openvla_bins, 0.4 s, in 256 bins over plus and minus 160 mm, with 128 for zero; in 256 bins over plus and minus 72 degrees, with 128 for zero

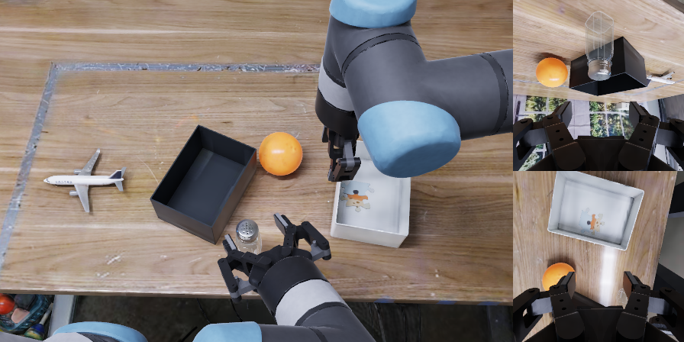R 109 -24 707, 0 48 88, 7 87 -48, 56. L -1 86 682, -36 -42 83, -91 37 -20, 66. Camera 796, 0 -48 -88

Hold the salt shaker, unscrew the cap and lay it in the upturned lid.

76 163 121 128 128 128 168 127 149 171 128 128 128 198
